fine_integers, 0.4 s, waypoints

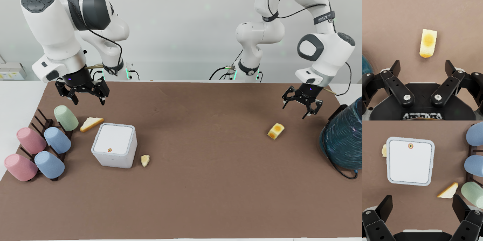R 561 -334 307, -1 2 -100, -4 -100 -2, 88. L 463 478 127, 20 -19 -96, -63 -78 2, 87. Camera 1057 -55 879, -59 4 -80, 2 100 3
56064,-33367,30716,-31208,645,122,8760,46257,47753,12683,28356,-10001,3854,8720

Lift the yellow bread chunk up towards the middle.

56065,-33366,30717,-31208,645,122,8760,45722,46554,9166,27490,-11324,4841,8720
